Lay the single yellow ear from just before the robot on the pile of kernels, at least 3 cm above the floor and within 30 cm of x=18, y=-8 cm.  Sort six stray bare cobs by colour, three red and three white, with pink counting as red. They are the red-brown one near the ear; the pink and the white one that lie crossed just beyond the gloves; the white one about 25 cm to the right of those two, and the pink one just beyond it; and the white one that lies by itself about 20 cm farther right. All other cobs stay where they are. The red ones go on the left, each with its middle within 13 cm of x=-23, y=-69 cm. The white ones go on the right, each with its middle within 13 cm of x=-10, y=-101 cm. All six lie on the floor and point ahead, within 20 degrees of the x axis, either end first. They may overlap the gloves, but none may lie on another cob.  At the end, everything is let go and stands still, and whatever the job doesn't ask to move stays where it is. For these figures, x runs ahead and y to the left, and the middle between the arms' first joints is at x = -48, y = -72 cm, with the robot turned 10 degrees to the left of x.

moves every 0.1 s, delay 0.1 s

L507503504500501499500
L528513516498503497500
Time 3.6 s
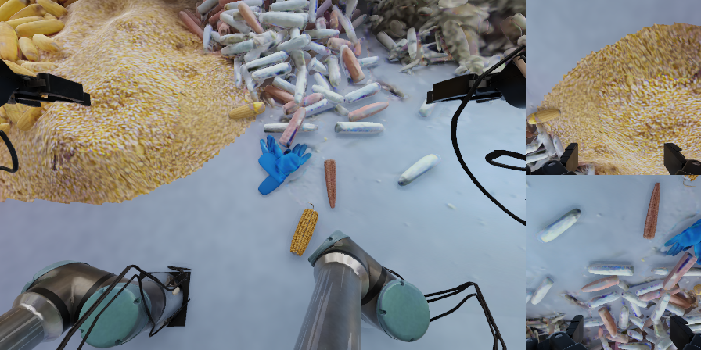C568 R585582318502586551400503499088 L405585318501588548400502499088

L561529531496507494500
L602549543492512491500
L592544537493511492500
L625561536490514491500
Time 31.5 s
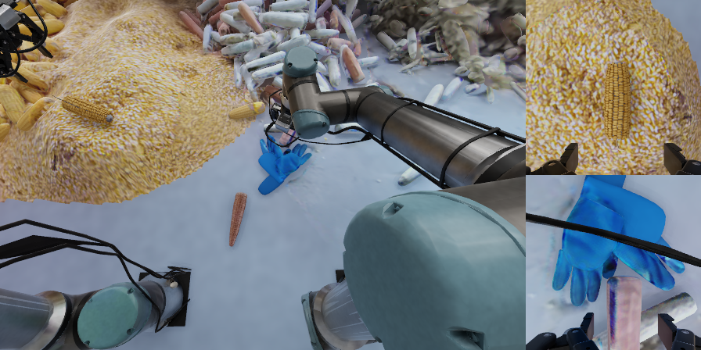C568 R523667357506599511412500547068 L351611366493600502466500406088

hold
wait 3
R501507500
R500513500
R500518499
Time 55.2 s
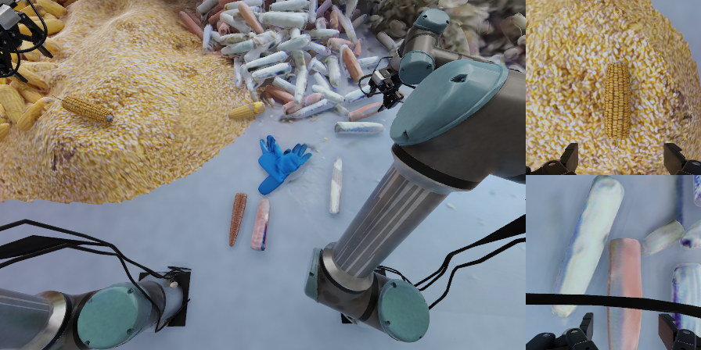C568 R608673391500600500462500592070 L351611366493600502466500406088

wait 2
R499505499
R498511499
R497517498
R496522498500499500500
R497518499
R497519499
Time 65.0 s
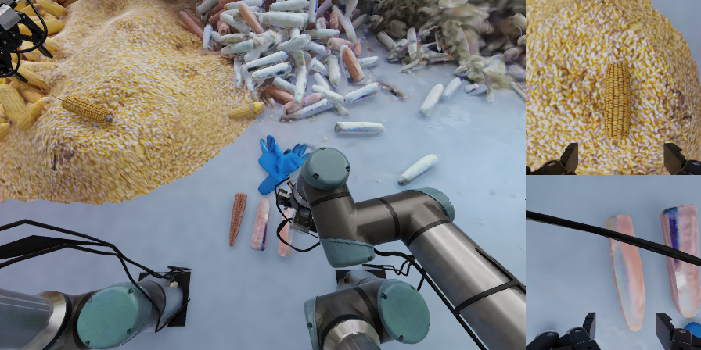C568 R525663288500600500408500539065 L351611366493600502466500406088

R539487607500536500500
R558492625500543500500
R547497593500532500500
R570503613500540500500
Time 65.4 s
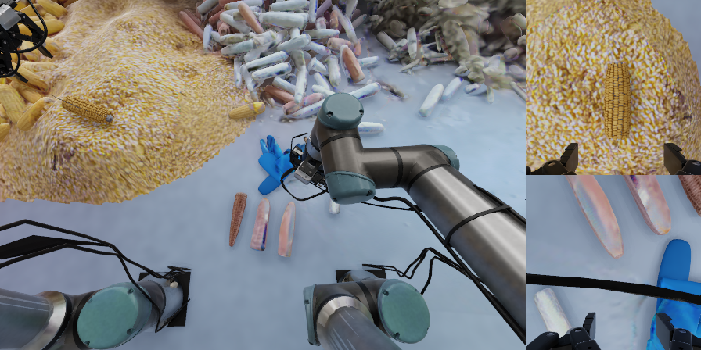C568 R536660316500600500426500567065 L351611366493600502466500406088

R556504585500530500500
R582512604500539500500
R566511579500530500500
R591519593500537500500
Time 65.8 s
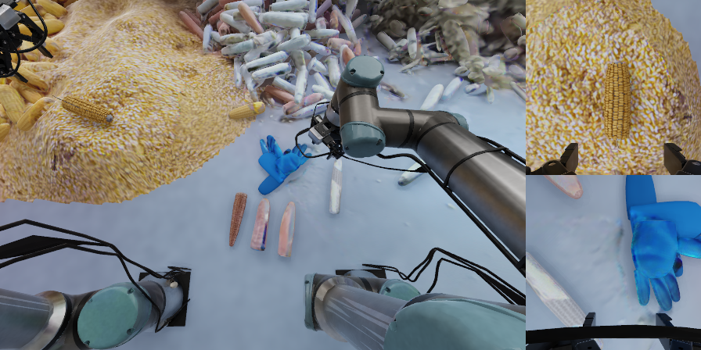C568 R552661339500600500448500585065 L351611366493600502466500406088

R572516570500528500500
R593524578500534500500
R604531576500536500500
R586526560500529500500
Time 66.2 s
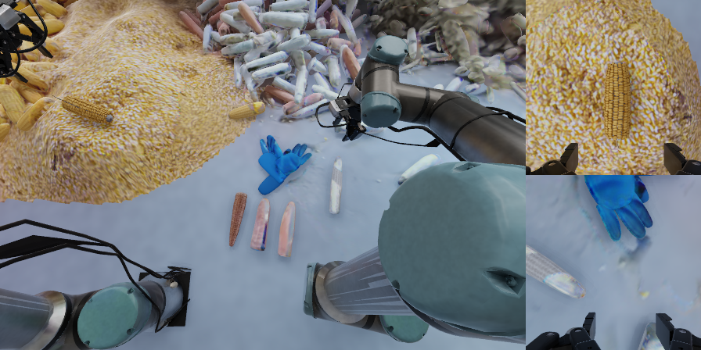C568 R572665357500600500473500596065 L351611366493600502466500406088

R585528553500527500500
R567523538500521500500
R548517526500515500500
R531511516500509500500
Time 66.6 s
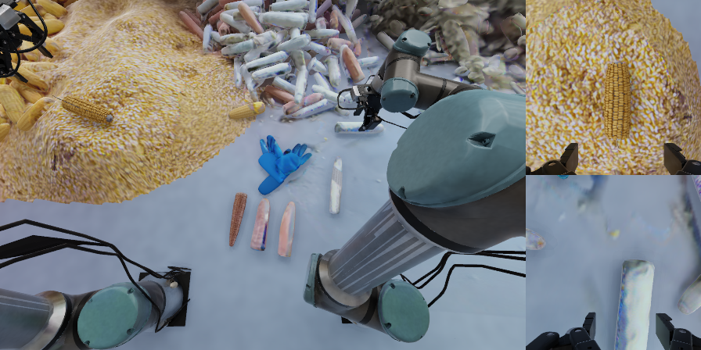C568 R591672369500600500494500600065 L351611366493600502466500406088

R517506508500505500500
R508504504
R504502502
R502501501
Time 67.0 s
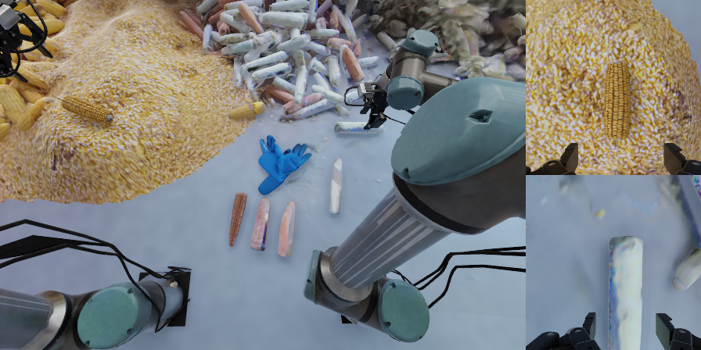C568 R595673371500600500498500600065 L351611366493600502466500406088

hold
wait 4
R499506500
R499512500500501500500
R499518500
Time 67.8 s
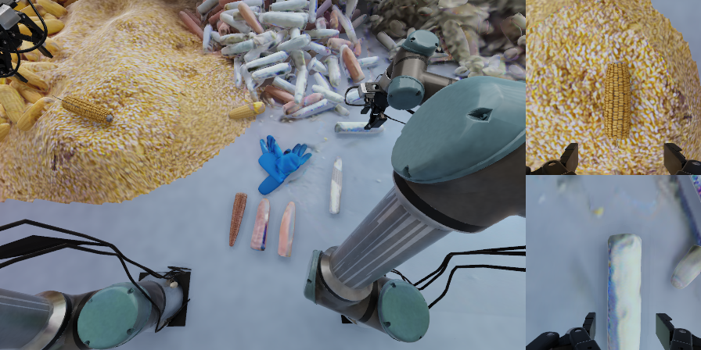C568 R596673371500600500498500600065 L351611366493600502466500406088

R499523500
R499519500
R499520499
R499521499
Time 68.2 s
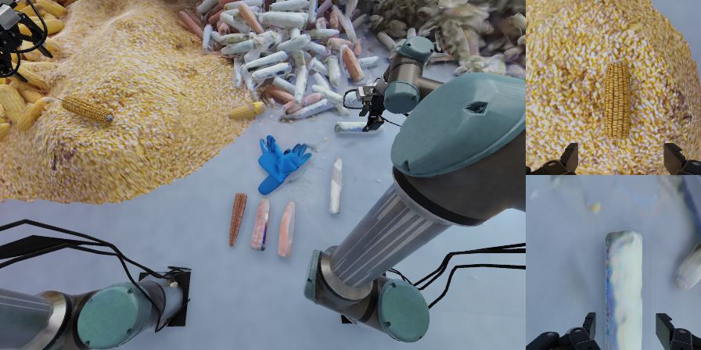C568 R596678371500600500499500600065 L351611366493600502466500406088

R499522499
R499524499
R499520499
R499516499
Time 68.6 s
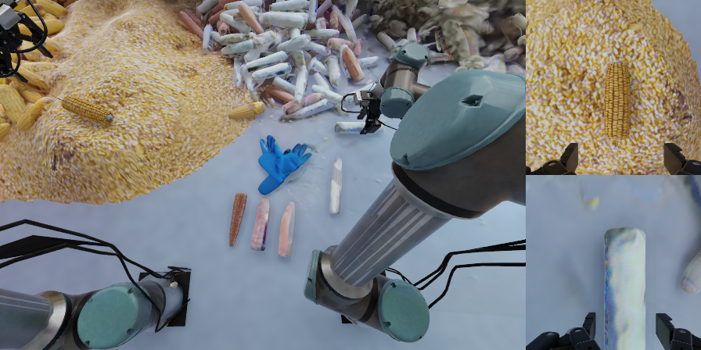C568 R596683371500600500499500600065 L351611366493600502466500406088

R499512499
R499509499500501501460
R499507499500501501460
R499505499500500500460
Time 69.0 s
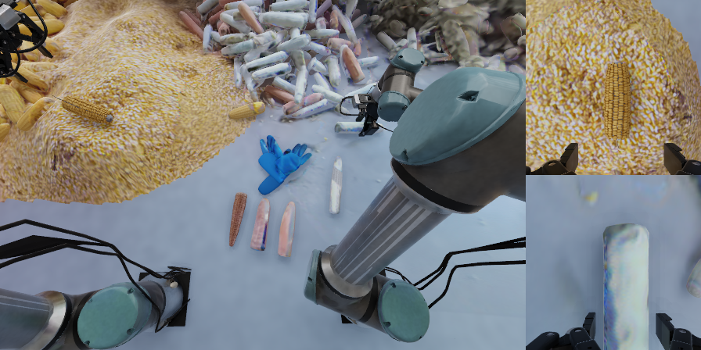C568 R596686371500600500500500600065 L351611366493600502466500406088

R500503499
R500502499500500500460
R500501499500500500460
R500480499500500500460
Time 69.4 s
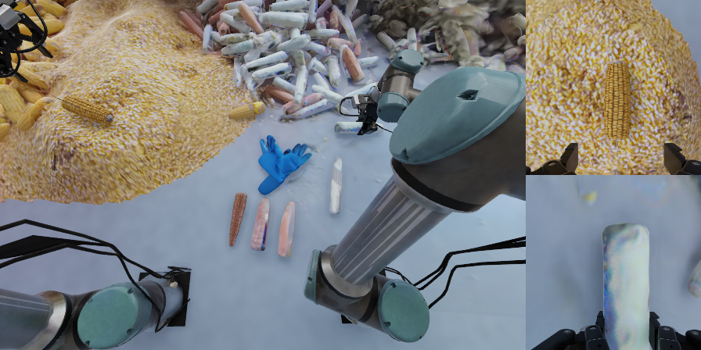C568 R596686371500600500500500600044 L351611366493600502466500406088

R500458499500500500460
R498437488500492500490
R496421477500485500490
R493422458500477500490
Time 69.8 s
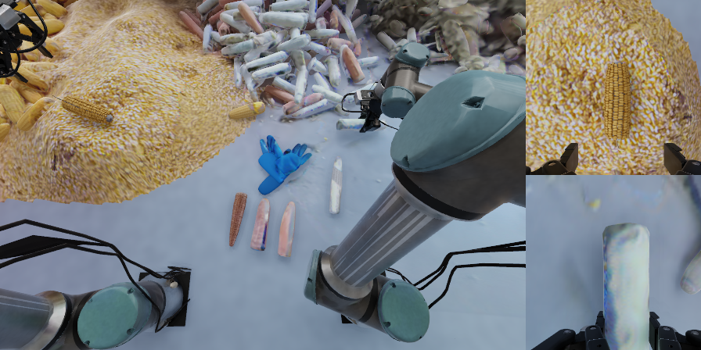C568 R595676370500600500497500600044 L351611366493600502466500406088

R493440462500480500490
R491447449500477500490
R493465460500484500490
R495477470500488500490
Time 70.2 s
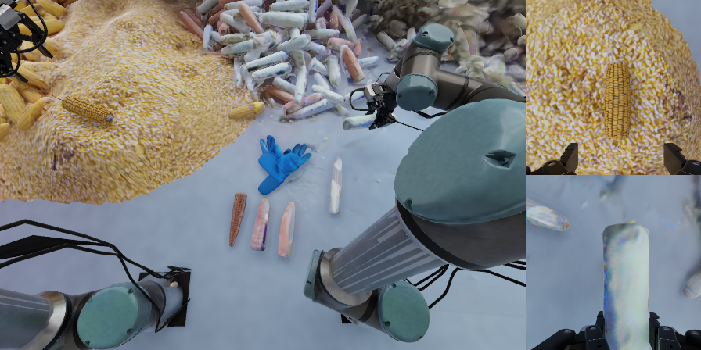C568 R594661360500600500479500598044 L351611366493600502466500406088

R497487482500493500490
R498494490500496500490
R499497495
R499498497
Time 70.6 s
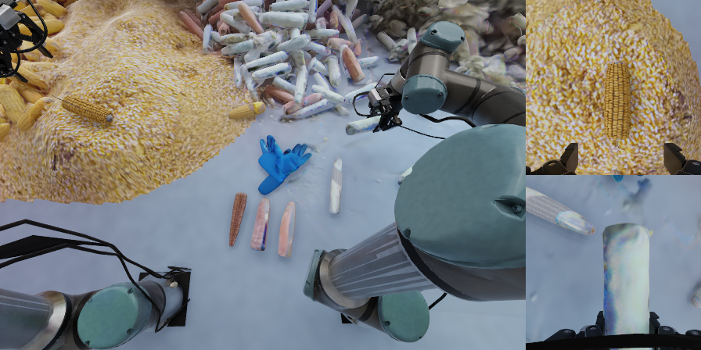C568 R593658356500600500473500596044 L351611366493600502466500406088

R499499498
hold
hold
hold
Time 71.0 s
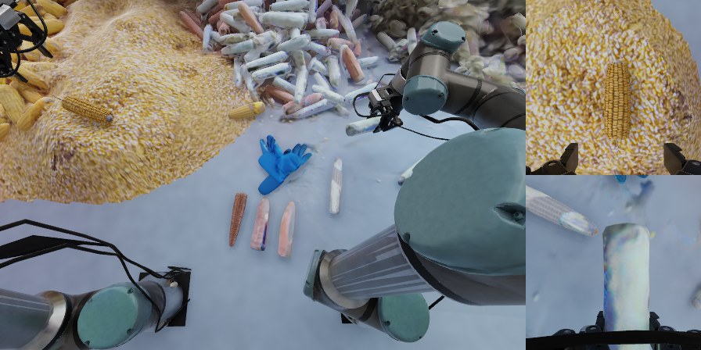C568 R593658355500600500473500596044 L351611366493600502466500406088

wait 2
R500501500
R500503495500497500490
R500506489500492500490
R500510480500486500490
R500513472500480500490
R499517464500474500490
R497520457500469500490
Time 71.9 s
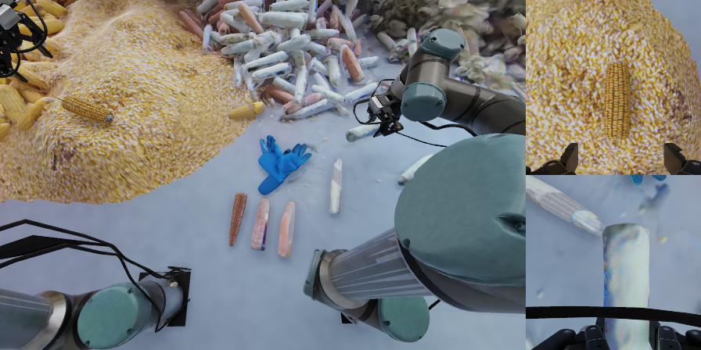C568 R592661350500600500461500592044 L351611366493600502466500406088

R496523451500465500490
R494526446500462500490
R493528442500460500490
R491529440500459500490
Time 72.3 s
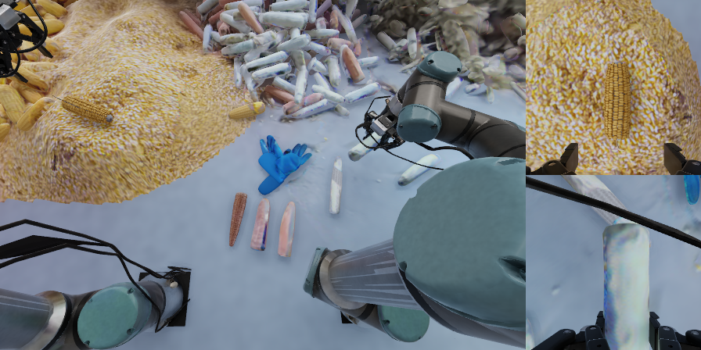C568 R591666338500600500436500577044 L351611366493600502466500406088

R490530439501459500490
R489529440501459500490
R488529442501461500490
R487527446500463500490
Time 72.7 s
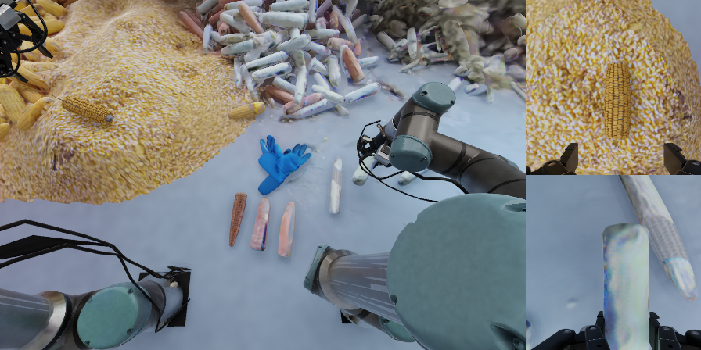C568 R589673324500600500414500551044 L351611366493600502466500406088

R487525451500467500490
R488521457500471500490
R490517465500476500490
R493513474500483500490
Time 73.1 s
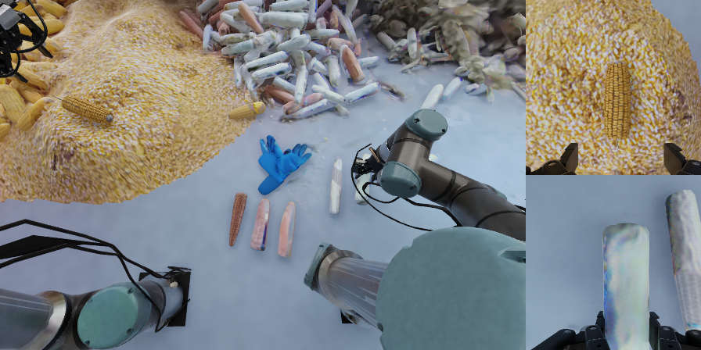C568 R585679313500600500404500527044 L351611366493600502466500406088

R495508484500489500490
R497505491500494500490
R499502495500497500490
R500501498
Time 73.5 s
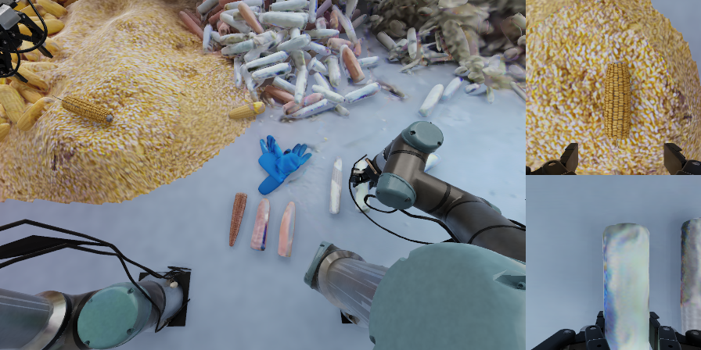C568 R584681309500600500402500518044 L351611366493600502466500406088

hold
hold
hold
R500506500501499499490
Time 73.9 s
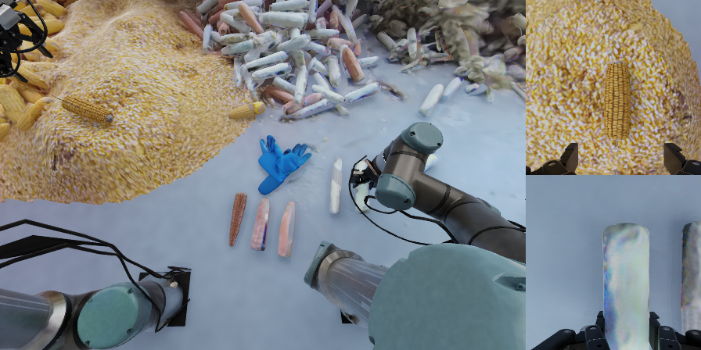C568 R584681308500600500402500517044 L351611366493600502466500406088

R500512500
R500512500
R500512500
R500511500
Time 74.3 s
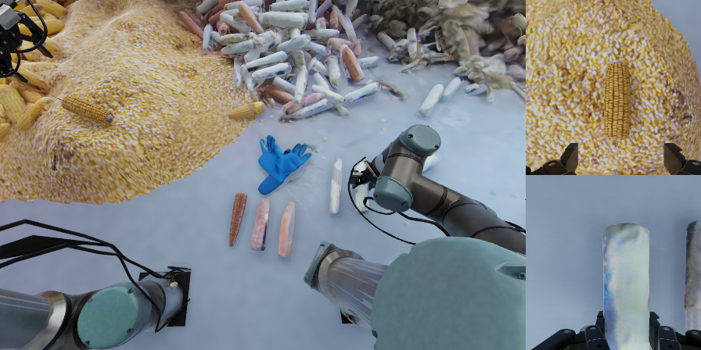C568 R584684309500600501401500517044 L351611366493600502466500406088

R499508500500500500520
R499506500500500500520
R499504500500500500520
R499503500500500500520
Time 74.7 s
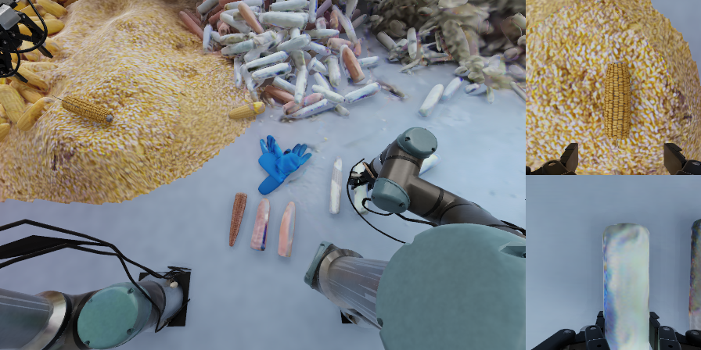C568 R584685309501600501401500517048 L351611366493600502466500406088

R499480500500500500516
R499458500
R514440504500508500507
R530428509500515500507
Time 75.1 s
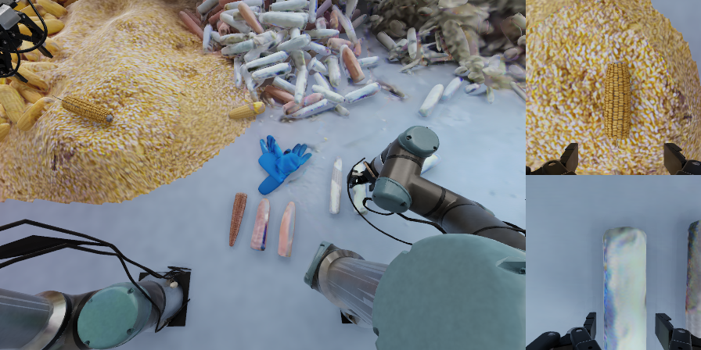C568 R584680309500600501401500517064 L351611366493600502466500406088

R529442508500515500507
R524459506500512500507
R514476503500508500500
R508487502500504500500
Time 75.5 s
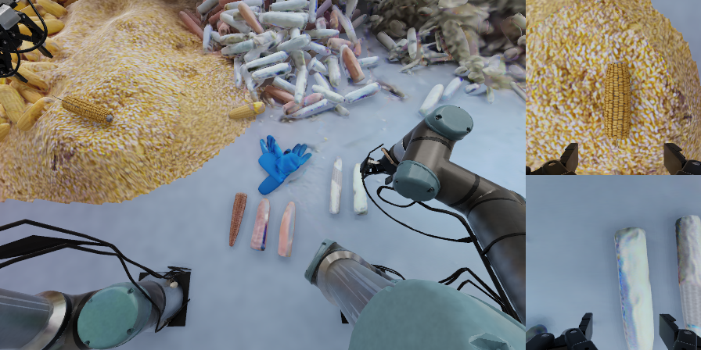C568 R591667310501600501404500528071 L351611366493600502466500406088

R504493501
R502496501
R501498500
hold
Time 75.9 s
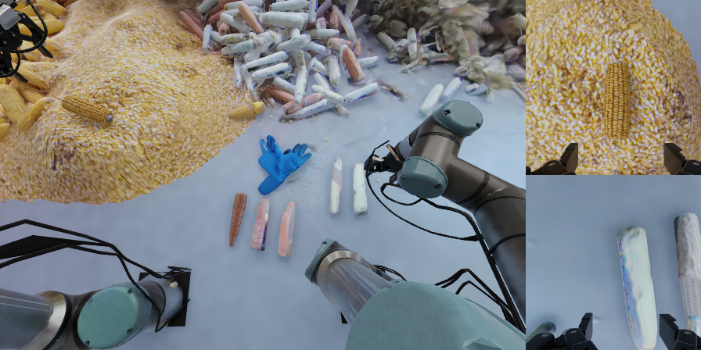C568 R592665311501600501404500530071 L351611366493600502466500406088

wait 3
R509501505500504500500
R534502517500515500500
R570505532500530500500
R608511542500545501500
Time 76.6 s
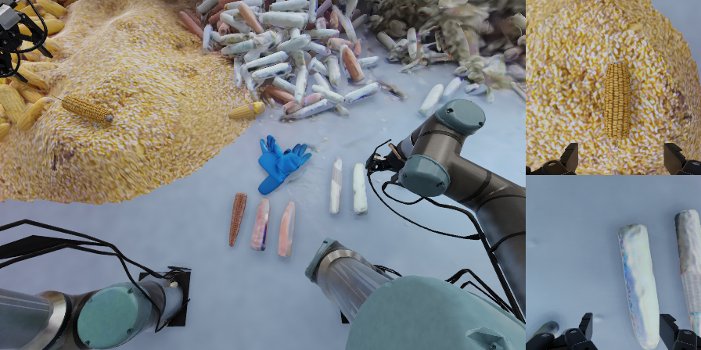C568 R596666313501600501407500536071 L351611366493600502466500406088

R595510535500540501500
R612517533500545501500
R613522526500544501500
R601522519499539500500
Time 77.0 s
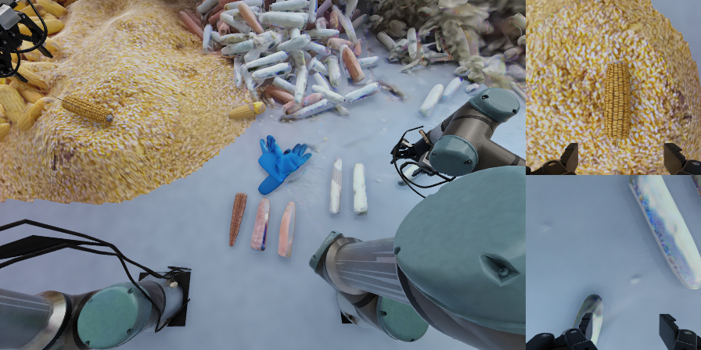C568 R621668321500600500426500567071 L351611366493600502466500406088

R576518512500529500500
R548512507500518500500
R526507503500510500500
R513504502500504500500
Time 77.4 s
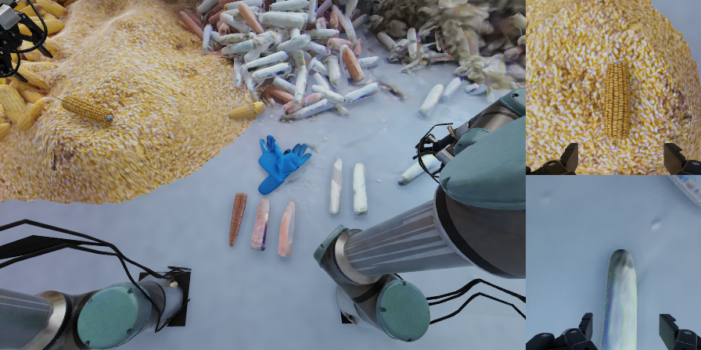C568 R639672324500600500443500582071 L351611366493600502466500406088

R506502501
R503501501
hold
hold
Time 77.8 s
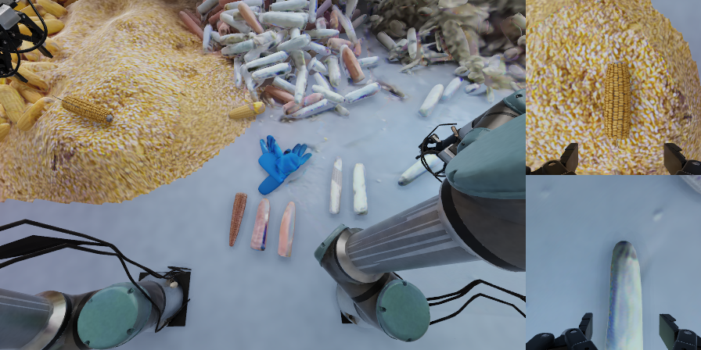C568 R640673324500600500444500583071 L351611366493600502466500406088

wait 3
R499506500
R499512500
R498518501
R498522501
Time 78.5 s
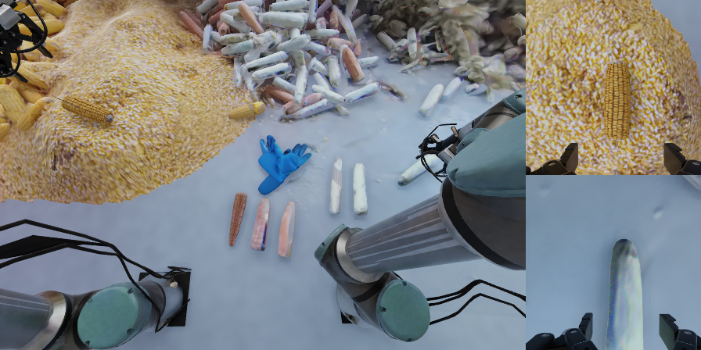C568 R641674325500600500444500583071 L351611366493600502466500406088

R498519501
R498520500
R498521500
R498522499
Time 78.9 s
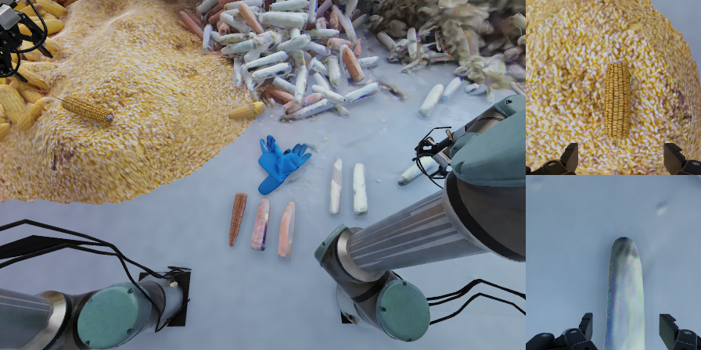C568 R640679325500600500444500583071 L351611366493600502466500406088

R499524499
R499519499
R499516499
R499512500
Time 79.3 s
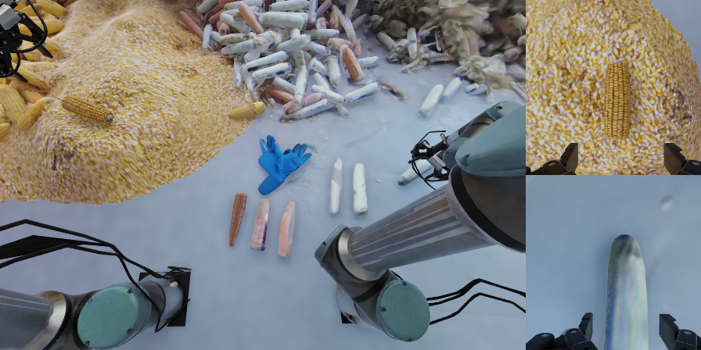C568 R640684325500600500444500583071 L351611366493600502466500406088

R499509500500499500460
R499507500500499500460
R499504499500499500460
R499503499
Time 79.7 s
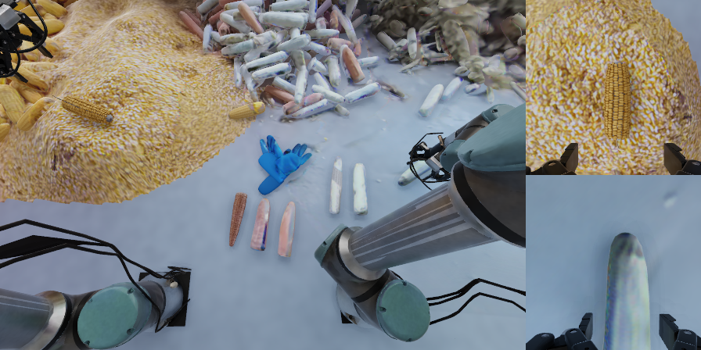C568 R640686325500600500444500583057 L351611366493600502466500406088

R499502499500500501460
R499501499499500501460
R499480499499500501460
R499458499499500501460
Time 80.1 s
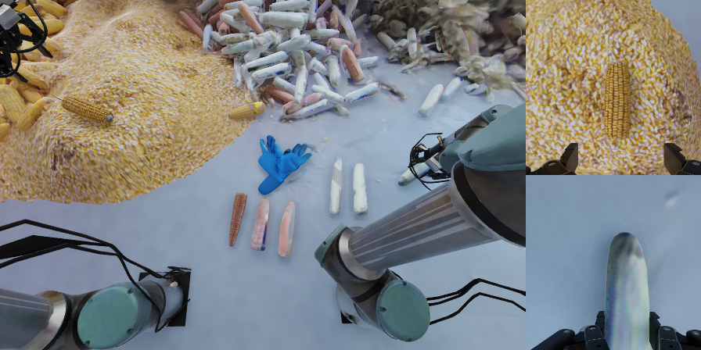C568 R640686325500600500443500582045 L351611366493600502466500406088

R490437494500492500490
R481421489500485500490
R464421479501477500490
R467440481500480500490
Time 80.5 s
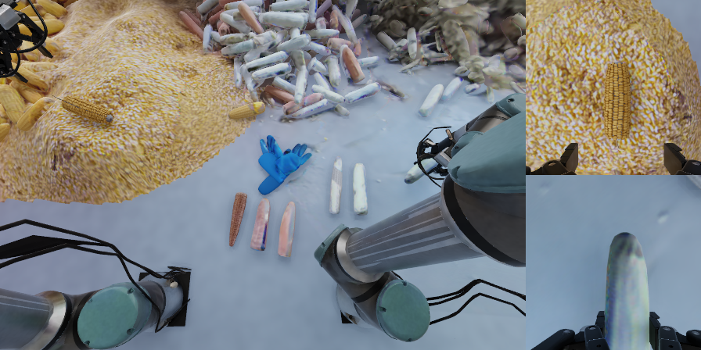C568 R637671323499600500437500578045 L351611366493600502466500406088

R456445475500478500490
R465464480500484500490
R474476486500489500490
R484486491500493500490
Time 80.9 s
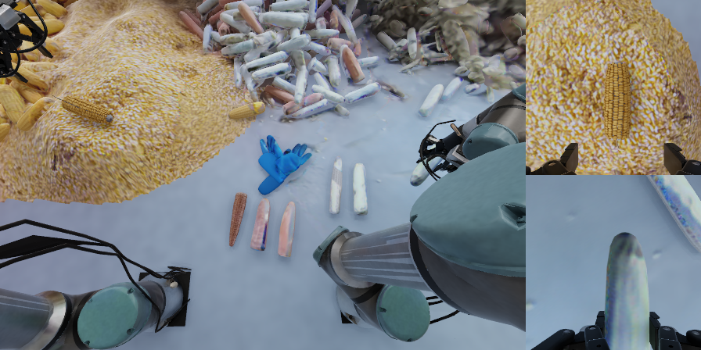C568 R628659318499600500426500567045 L351611366493600502466500406088

R492493495500496500490
R496496498
R498498499
hold
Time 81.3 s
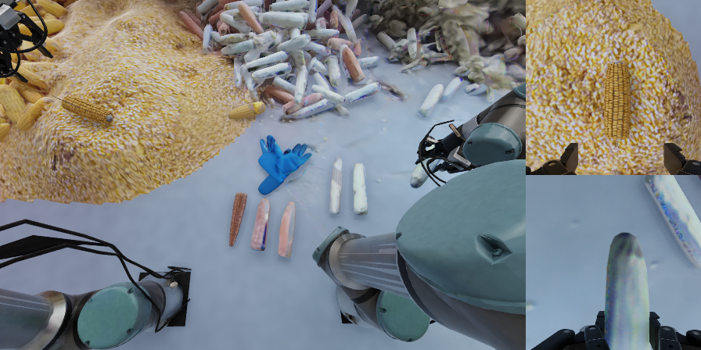C568 R627658317499600500423500564045 L351611366493600502466500406088

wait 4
R496506498500497500490
R485521493500489500490
R469540484500477500490
R453557475501465499490
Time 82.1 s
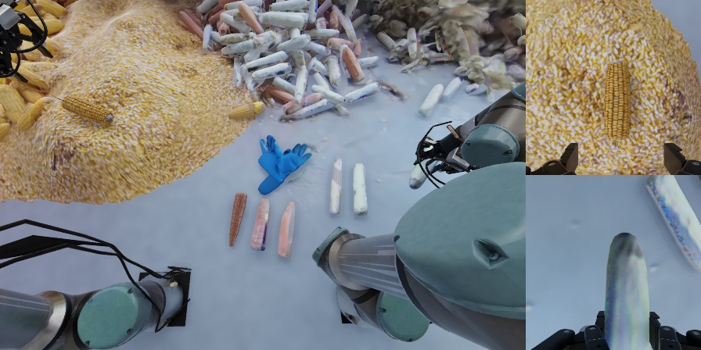C568 R624660316499600500420500560045 L351611366493600502466500406088

R442566467501458499490
R439566463501457499490
R448554467500463500490
R463537476500474500490
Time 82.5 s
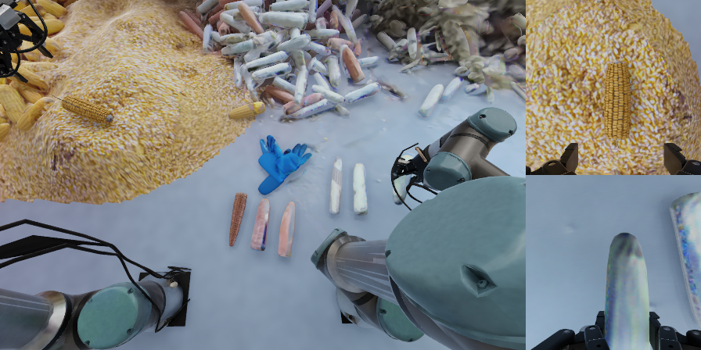C568 R611676309500600500405500530045 L351611366493600502466500406088

R478522485500484500490
R489511492500492500490
R495505496500496500490
R498502498
